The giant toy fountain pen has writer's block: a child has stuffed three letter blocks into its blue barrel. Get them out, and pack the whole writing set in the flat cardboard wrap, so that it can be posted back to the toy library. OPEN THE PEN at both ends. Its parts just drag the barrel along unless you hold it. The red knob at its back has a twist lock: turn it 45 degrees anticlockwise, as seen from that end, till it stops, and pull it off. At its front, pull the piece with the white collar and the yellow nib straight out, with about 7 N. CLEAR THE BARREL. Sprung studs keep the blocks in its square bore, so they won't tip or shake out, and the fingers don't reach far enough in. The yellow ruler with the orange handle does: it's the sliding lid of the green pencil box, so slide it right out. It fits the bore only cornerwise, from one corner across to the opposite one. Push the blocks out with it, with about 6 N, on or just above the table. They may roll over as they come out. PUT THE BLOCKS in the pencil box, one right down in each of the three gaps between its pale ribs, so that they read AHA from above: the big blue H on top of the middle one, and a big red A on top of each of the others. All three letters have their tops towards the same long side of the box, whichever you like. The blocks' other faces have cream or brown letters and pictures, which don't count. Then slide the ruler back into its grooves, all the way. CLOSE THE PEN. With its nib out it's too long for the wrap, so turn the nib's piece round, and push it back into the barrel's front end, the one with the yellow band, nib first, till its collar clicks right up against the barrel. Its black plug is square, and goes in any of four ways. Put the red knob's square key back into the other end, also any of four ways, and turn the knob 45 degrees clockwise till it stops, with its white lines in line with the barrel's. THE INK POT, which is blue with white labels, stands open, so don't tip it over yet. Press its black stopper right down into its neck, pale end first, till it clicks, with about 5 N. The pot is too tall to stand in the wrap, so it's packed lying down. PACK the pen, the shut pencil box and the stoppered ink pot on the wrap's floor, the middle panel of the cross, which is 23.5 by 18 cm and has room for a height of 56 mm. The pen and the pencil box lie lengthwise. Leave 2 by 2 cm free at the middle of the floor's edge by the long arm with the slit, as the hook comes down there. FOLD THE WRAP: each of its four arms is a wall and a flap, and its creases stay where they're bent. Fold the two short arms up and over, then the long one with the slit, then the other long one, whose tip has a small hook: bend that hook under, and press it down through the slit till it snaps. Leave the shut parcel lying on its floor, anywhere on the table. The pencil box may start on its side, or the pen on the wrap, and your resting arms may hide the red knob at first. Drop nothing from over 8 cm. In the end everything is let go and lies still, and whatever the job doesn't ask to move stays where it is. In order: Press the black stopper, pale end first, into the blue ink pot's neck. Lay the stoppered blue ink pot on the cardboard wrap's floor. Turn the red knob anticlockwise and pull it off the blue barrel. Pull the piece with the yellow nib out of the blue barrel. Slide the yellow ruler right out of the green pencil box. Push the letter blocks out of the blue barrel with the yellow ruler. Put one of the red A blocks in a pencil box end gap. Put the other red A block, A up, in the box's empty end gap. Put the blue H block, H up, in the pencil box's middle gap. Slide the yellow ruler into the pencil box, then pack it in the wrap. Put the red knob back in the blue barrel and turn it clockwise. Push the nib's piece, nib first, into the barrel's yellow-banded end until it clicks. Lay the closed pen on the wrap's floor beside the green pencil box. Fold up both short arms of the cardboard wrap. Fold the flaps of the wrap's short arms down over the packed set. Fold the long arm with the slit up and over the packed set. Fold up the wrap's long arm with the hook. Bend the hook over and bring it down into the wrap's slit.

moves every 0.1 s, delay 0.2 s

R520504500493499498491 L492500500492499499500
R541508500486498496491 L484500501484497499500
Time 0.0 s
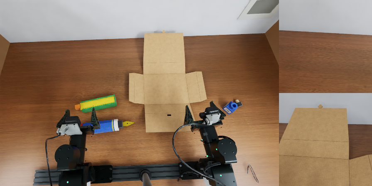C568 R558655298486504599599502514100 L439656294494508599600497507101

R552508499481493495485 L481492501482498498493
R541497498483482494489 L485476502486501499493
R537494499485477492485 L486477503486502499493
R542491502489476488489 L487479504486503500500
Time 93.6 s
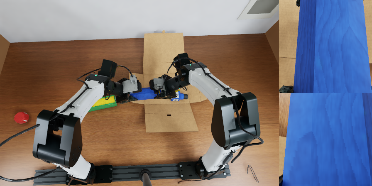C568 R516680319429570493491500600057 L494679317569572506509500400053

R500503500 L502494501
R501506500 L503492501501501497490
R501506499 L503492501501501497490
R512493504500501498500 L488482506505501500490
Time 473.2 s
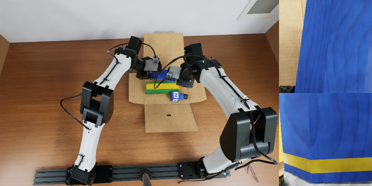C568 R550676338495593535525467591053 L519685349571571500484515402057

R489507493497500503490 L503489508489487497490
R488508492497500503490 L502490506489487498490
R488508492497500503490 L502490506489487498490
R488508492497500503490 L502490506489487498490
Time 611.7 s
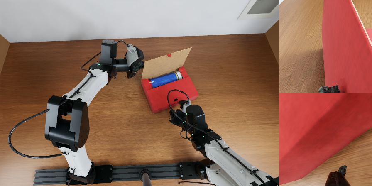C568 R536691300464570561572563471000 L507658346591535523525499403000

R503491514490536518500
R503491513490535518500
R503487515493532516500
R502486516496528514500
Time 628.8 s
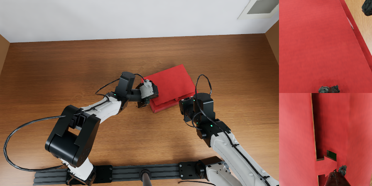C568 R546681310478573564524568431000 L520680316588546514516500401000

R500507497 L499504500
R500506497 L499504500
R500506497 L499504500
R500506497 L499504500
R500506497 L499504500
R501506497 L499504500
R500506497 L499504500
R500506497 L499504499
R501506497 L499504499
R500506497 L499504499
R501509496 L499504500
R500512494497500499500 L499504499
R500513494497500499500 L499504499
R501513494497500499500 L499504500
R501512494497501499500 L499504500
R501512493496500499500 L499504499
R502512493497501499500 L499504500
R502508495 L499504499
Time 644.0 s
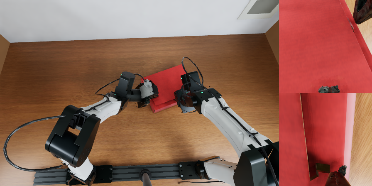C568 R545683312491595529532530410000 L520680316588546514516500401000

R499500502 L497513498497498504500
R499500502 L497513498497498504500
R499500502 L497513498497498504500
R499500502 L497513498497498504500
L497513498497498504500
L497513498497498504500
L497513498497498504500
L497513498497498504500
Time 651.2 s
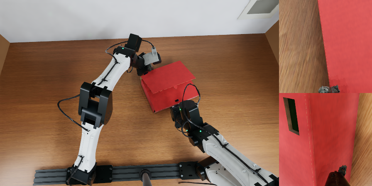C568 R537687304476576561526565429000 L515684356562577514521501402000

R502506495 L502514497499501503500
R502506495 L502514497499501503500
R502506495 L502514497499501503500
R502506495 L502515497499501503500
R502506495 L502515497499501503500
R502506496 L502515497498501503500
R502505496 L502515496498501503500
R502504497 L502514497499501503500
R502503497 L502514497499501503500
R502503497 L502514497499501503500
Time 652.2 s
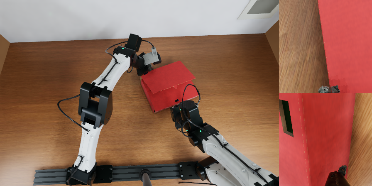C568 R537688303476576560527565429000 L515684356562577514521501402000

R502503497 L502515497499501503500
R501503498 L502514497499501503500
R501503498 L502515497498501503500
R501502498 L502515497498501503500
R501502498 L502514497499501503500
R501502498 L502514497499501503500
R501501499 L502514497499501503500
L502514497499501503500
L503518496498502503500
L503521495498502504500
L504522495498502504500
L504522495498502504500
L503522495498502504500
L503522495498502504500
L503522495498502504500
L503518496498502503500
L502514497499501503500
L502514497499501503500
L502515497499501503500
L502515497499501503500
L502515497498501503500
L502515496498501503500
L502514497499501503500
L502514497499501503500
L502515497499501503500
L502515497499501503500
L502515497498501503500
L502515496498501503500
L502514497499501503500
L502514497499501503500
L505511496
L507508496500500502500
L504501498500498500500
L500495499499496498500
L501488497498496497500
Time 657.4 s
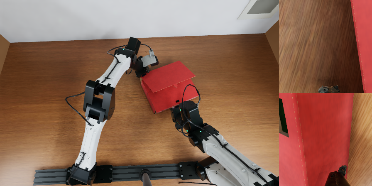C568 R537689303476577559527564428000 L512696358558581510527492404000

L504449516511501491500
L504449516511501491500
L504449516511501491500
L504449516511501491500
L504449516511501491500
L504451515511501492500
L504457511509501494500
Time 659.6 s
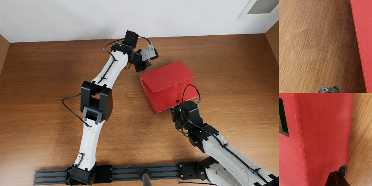C568 R537689303476577559527564428000 L513685362564575517526499404000

L501493500
L501493500
L502493500
L502493499
L501493500
L502494499
L502494499
R500500501 L502499498501503499500
R499500503 L502504495501506500500
R498500504 L502509494501509500500
R498500505 L502514493500510500500
R498500505 L502513496501509500500
R498498506 L502520496499507500500
R498498506 L501527495497505501500
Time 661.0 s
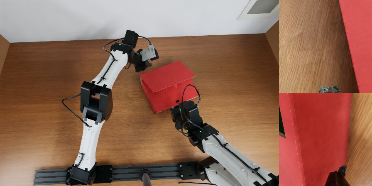C568 R538690302477578559528563428000 L513683361566574514519502402000

R497497506 L500531494496504501500
R497497506 L501532493496503501500
R497497506 L501533492496502501500
R497497506 L501535490494502501500
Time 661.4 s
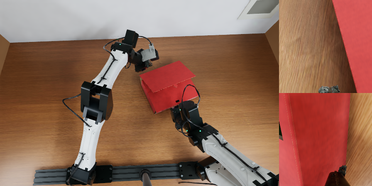C568 R538690303477577559528563428000 L514683361567573513515504401000

R497497506 L500530489494501502500
R497497506 L501525492495501501500
R497497506 L500524491495501501500
R497497506 L501521493495501501500
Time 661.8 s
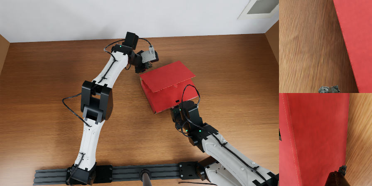C568 R538690303477578559528563427000 L514687360566574513515503401000

R497497505 L501520492495501501500
R497496505 L501519493495501501500
R498496505 L501519492495501501500
R498496505 L501519493496501501500
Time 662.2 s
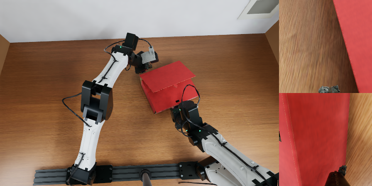C568 R538690303477578559528563427000 L514688360567574513515503401000

R498496505 L501519492495501501500
R497496505 L501519492495501501500
R497496505 L501519492495501501500
R498495505 L501519493495501501500
R497495505 L501519493495501501500
R497495505 L501519493495501501500
R497495505 L501519493496501501500
R498495505 L501519493496501501500
R498495505 L500519493495501501500
R498495505 L500518493496501501500
R497495505 L500517494496501501500
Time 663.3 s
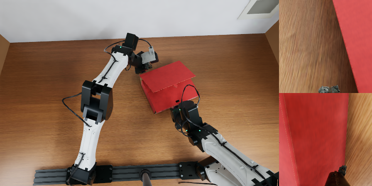C568 R538690303477578558528563427000 L514688360567574512515503401000

R498495505 L500518494496501501500
R498496504 L500517494496501501500
R498496503 L500517494496501501500
R498496503 L500517494496501501500
R498497503 L500517494496501501500
R498497503 L501517494496501501500
R498496503 L500517494496501502500
R498496503 L500516495497501502500
R498496504 L499516496497501502500
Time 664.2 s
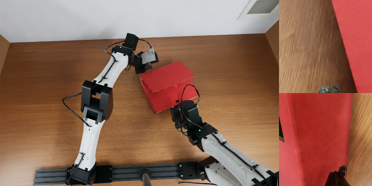C568 R537690303477577559528563428000 L514689359567574511515502401000

R497495505502500500500 L498517496497501502500
R497496504 L498518496497500502500
R497496504 L499516497
R498497503 L499513497
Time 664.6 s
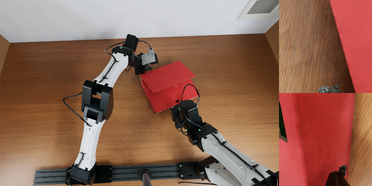C568 R537689304477577559527564428000 L514690359566574510514500401000

R499497504 L499512498
R499496503 L499512498
R500497502 L499508499
R500498502 L499505501499500500500
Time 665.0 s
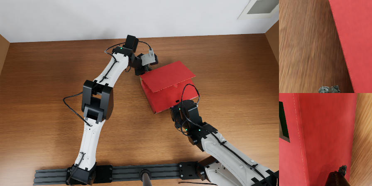C568 R537690304477577559527564428000 L514691358566575509514500401000

R500498501 L500503501
R500498501 L500503501
L501503501
L501503502
L501503502
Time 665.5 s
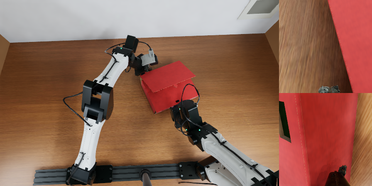C568 R537689304477577560527564428000 L513691358566575509514499401000

L501503502
L502502502
L502502502
L501502502
L501502502
L501502502
L501502502
L502502502
L502502502
L501501502
L501500503
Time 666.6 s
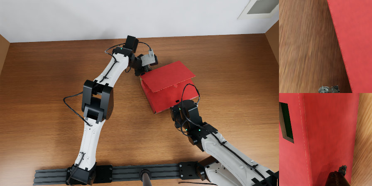C568 R537689304477577560527564429000 L513692358566575508514498401000

L501500503
R499499501 L502500500
R499498502 L503501497
R498497503 L506501492499501500500
R498496504501500501500 L507501486497501500500
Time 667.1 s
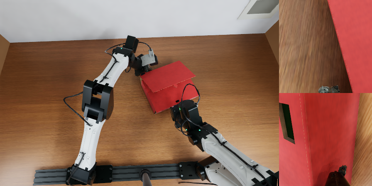C568 R537689304477576560527564429000 L514692358566575509514499401000

R498496504 L508497488
R498497504 L509493487498502499500
R497496504502500501500 L511490484498502499500
R497495505 L511490484498502499500
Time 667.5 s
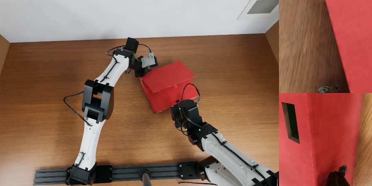C568 R537689304477576561527565429000 L513695357566575507514497401000

R497495505 L512488482498502499500
R497495505 L514487480498503499500
R497495505 L514486479498503499500
R497495505 L516486479498503499500
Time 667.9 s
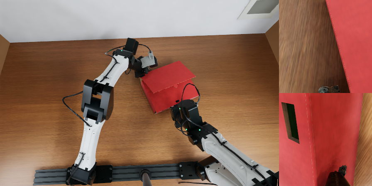C568 R537689304477576561527565429000 L513694356566575508515497401000

R497495505 L516486480498503498500
R497495505 L516486481499503498500
R497495505 L516487482499503499500
R497495505 L515488483498504499500
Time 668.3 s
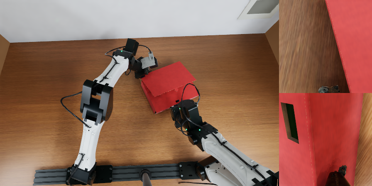C568 R537689304477576561527565429000 L513694355566575507515496401000

R498495505 L515488484499504499500
R498496504 L516488485499504498500
R498496504 L515488485499503498500
R498496503 L515488485499503498500
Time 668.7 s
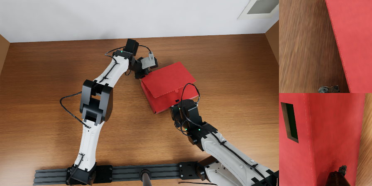C568 R537689305477576561527565429000 L513693354566575507515496401000

R498496503 L515488484499504499500
R498496503 L515488483499504499500
R498496503 L515488485499504499500
R498496503 L515488485499504499500
R498496503 L516488485499504498500
R498496503 L516488485499504498500
R499497502 L515488485499504499500
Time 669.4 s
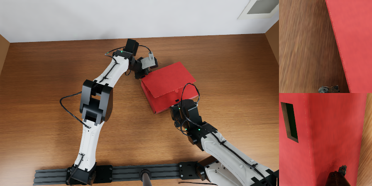C568 R537688305477576561527565429000 L513693354566575507515496401000

L515488485499504499500
L515488485499504498500
L516488485499504498500
R500500500 L500500500500500500500
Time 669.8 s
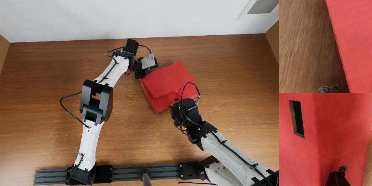C568 R536687306477575562527566430000 L513693354566575507516496401000

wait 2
L501500498
L502499497
L502499498
R502496496 L502499498
R505487489 L502499498
R507483486 L502499498
R506491486 L502499498
R506507487497500499500 L502499498
R506515487495500498500 L502499498
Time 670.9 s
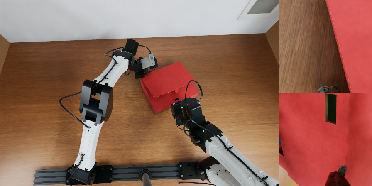C568 R537679306475571566525570434000 L513693354566575507516496401000

R506516487494500498500 L502499498
R506516487494500498500 L502499498
R506517487494500498500 L502499498
R505516487494500498500 L502499498
R505516487494500498500 L502499498
R506516487495500498500 L502499498
R506516488495500498500 L502499498
R506517488494500498500 L502499498
R506517487494500498500 L502499498
R505517487494500498500 L502499498
R505517487494500498500 L502499498
R500500500500500500500 L502499498
L502499498
R501502499 L502499498
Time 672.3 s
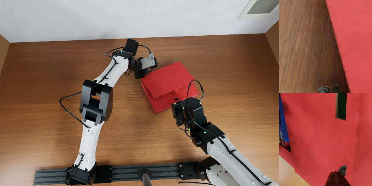C568 R537678306475570566525571434000 L513693354566575507516496401000

R503512492496500498500 L502499498
R504515490495500498500 L502499498
R508510494488499495500 L502499498
R512506498481499491500 L502499498
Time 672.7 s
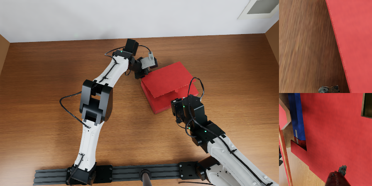C568 R536674308474568569524574437000 L513693354566575507516496401000

R515503500477498490500 L502499498
R516504497475496490500 L502499499
R516507493474495490500 L502499499
R515508492474495490500 L502499499
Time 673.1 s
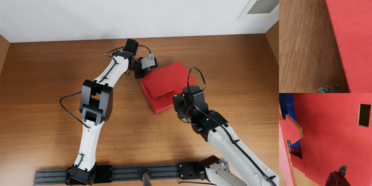C568 R540672310482583553528556422000 L513693354566575507516496401000

R514506494475495490500 L502499499
R515505496474496489500 L502499499
R512505499475496490500 L502499499
R510506500475497490500 L502499499
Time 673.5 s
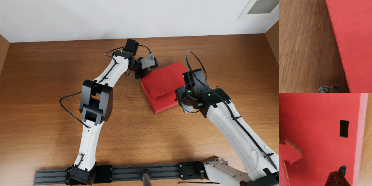C568 R543669311491595529535530411000 L513693354566575507516496401000

R508512501481497492500 L502499499
R506517502488498494500 L502499499
R505520498492498496500 L502499499
R504520495493499496500 L502499499
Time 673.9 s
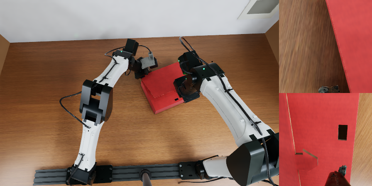C568 R543668316496599513538514409000 L513693354566575507516496401000

R502519495494499497500 L502499499
R502517494494499497500 L502499499
R505515488493499497500 L502499499
R507514483492500497500 L502499499
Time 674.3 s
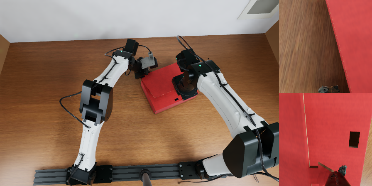C568 R543670318496599513538513409000 L513693354566575507516496401000

R509514480492500498500 L502499499
R510514478491500498500
R509514478491500498500
R508514478491500498500
R508514478491500498500
R508514478491500498500
R508514478491500498500
R508514478491500498500
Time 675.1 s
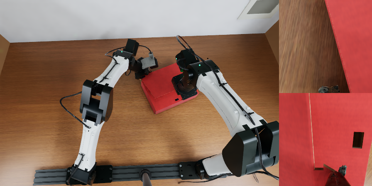C568 R543671318496599513538513409000 L514694354566575507515496401000

R507512481493500498500
R505507488496500499500
R502503494
R502501496
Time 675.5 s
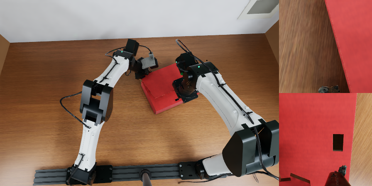C568 R544674314498600506538506408000 L514694354566575507515496401000

R502501496
R502500496
R502500496
R502500496
R502500496
R501500496
R501500497
R501500498
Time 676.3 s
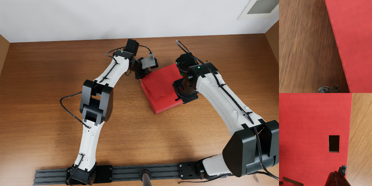C568 R544674313498600506538506408000 L514694354566575507515496401000

hold
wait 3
R499496501501499501500
R496488506503499502500
R495484508505499502500
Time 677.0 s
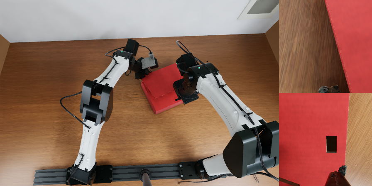C568 R545674313498600506538506408000 L514694354566575507515496401000

R495486509505500502500
R494487510505500502500
R495489509504500502500
R495489509503500502500
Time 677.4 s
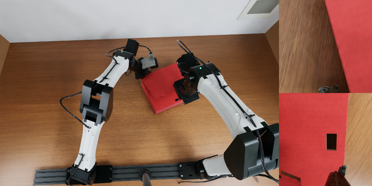C568 R545673313498600507538507408000 L514694354566575507515496401000

R495490509503500502500
R494490510504500502500
R495491509504500502500
R495491508503500502500
R495491508503500502500
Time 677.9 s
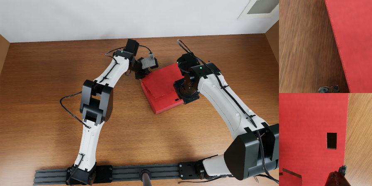C568 R545672313498600507538507408000 L514694354566575507515496401000

R495491508503500502500
R495491509503500502500
R495491509503500502500
R496493507503500502500
R496495505
R496495505
R497495505
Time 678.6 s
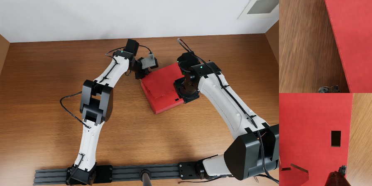C568 R544671314497600508538509408000 L514694354566575507515496401000

R497495505
R497495505
R497495505
R497495505
R497495505
R497496505
R498498503
R499499502
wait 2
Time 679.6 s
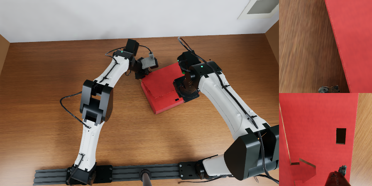C568 R544670315496599510538510408000 L514694354566575507515496401000

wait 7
R499500503
R499500506
R499500508
R499503507
R500507504497500499500
R501511500495500498500
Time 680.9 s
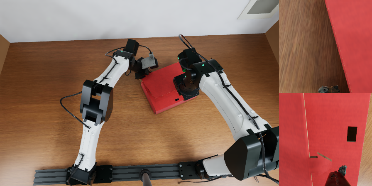C568 R543667318495599514538515409000 L514694354566575507515496401000

R502512498495500498500
R502511497495500498500
R502511497495500498500
R502511497495500498500
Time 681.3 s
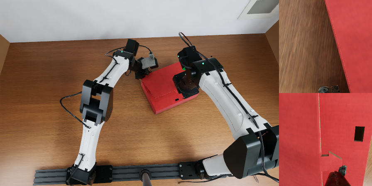C568 R543667318495599514538515409000 L514694354566575507515496401000

R502511497495500498500
R502511497495500498500
R502512497495500498500
R502510497496500499500
R502506498
R502504498
R501504498
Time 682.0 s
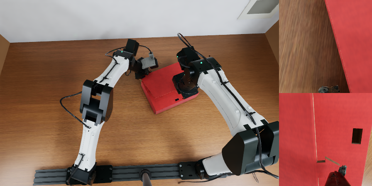C568 R543669318496599511538512408000 L514694354566575507515496401000

R502504498
R502504498
R501504498
R501504498
R502504498
R502504498
R502504498
R502504498
R501506498
R501508499
R501510499
R501511499
R501512499
R501514497
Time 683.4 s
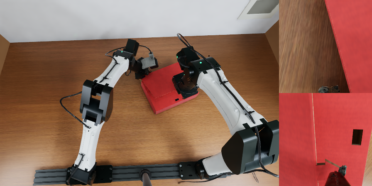C568 R543669319496599511538512408000 L514694354566575507515496401000

R502515496
R502517495497500499500
R502515494497500499500
R502513494496500499500
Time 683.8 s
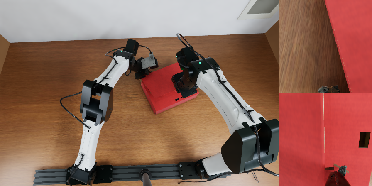C568 R542670320495599513538513409000 L514694354566575507515496401000

R502511494497500499500
R502511494497500499500
R502511494497500499500
R502511494497500499500
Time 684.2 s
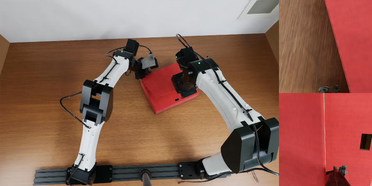C568 R542671320495599512538513409000 L514694354566575507515496401000

R502511493497500499500
R502511494497500499500
R502511494497500499500
R502511493497500499500
R502511494497500499500
R502511494497500499500
R502511494497500499500
R503513492496500499500
R503516490495500498500
R503514491496500498500
R502510494497500499500
